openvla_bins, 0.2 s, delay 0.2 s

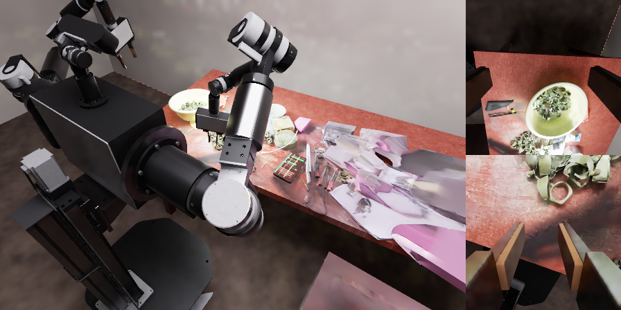R -87 -65 1190, -7 59 80, 97 21 -7, 26. L -480 -440 1242, 9 56 82, 39 -78 49, 74. Camera 872, 0 -71 -70

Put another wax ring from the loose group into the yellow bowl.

134 136 124 125 134 131 85 128 128 128 128 128 128 253
